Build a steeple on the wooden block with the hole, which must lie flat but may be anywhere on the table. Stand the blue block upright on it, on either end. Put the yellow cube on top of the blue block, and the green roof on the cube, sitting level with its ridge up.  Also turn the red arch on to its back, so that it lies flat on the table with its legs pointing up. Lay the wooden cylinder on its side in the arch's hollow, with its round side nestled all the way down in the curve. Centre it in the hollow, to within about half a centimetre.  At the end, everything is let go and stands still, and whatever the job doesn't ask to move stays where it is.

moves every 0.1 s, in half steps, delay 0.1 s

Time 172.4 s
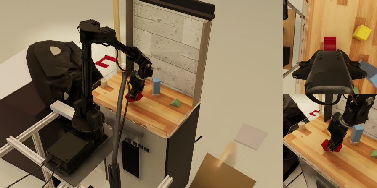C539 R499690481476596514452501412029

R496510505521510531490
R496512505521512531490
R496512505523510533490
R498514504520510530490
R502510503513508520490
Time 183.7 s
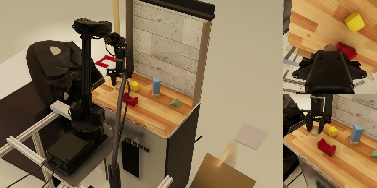C539 R484686493492594467401497517027

R528496481472530506490
R527496482473528508490
R527496482474530509490
R525496483474530509490
R523498485476530511490
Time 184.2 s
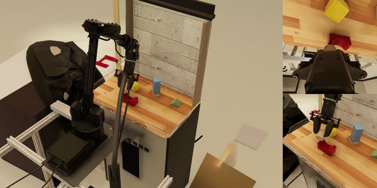C539 R489685488477583449408499538027

R522500486480526510490
R519500488485522507490
R514504492491516504490
R511506494495510504490
R511508494495510504490
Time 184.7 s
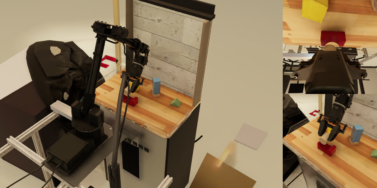C539 R493686486464574443415498552027

R512510493494510502490
R511506494496508501490
R506500498
R506498501
R506496501
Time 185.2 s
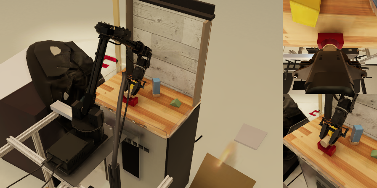C539 R494688485460571442417498555027

R504496499
R504498499
R504498499
hold
hold
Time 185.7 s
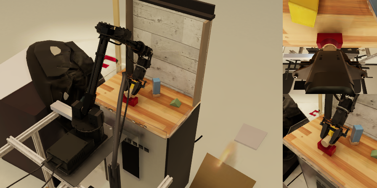C539 R494688485460571443417499556027

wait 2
R500504500
R498510497
R498512497500500503490
R496514495
R496514495
R496514495
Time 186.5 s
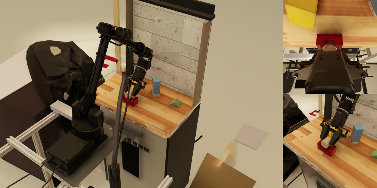C539 R494689484459570442418499557027

R498510497
R499506498
R499504498
hold
hold
